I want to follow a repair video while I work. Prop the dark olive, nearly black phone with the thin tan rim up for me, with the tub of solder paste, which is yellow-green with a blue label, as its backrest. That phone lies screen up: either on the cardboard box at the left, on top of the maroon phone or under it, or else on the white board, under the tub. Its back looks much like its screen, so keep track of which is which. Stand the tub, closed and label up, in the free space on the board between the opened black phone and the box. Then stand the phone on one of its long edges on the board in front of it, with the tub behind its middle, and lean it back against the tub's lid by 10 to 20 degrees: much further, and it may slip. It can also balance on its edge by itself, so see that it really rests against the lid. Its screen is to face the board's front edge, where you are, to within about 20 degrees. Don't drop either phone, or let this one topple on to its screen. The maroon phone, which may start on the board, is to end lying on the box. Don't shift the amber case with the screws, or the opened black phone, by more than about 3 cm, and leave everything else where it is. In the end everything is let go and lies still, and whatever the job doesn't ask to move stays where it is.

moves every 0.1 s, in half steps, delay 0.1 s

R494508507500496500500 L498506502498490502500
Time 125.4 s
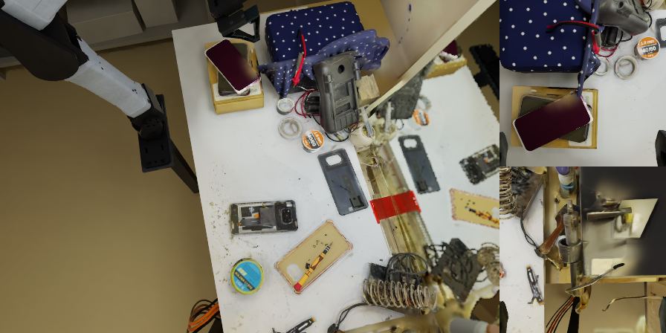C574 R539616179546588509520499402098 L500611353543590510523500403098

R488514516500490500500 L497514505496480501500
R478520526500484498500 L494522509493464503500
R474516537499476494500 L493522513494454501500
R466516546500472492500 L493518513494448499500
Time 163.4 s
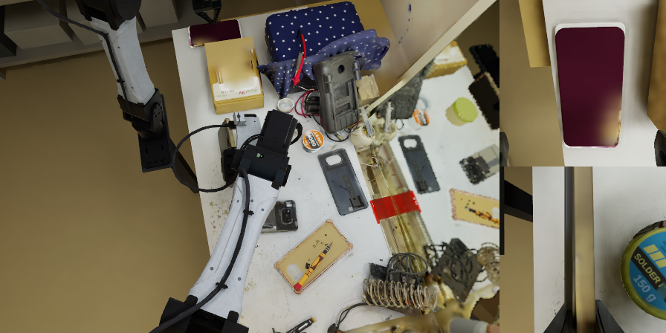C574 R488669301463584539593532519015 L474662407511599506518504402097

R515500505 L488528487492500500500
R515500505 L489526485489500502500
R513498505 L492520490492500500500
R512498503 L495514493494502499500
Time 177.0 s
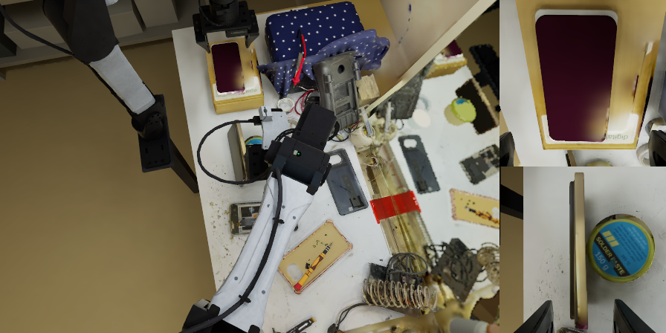C574 R501659299464585540593530519040 L486652368498600497598503518089

hold
hold
hold
hold
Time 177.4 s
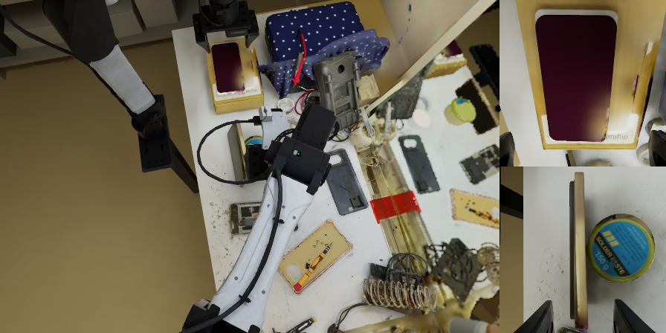C574 R501659299464585540593530519040 L486652368498600497598503518089

hold
hold
hold
hold
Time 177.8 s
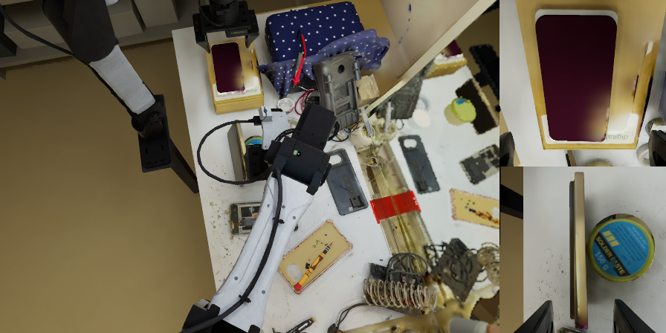C574 R501659299464585540593530519040 L486652368498600497598503518089

done
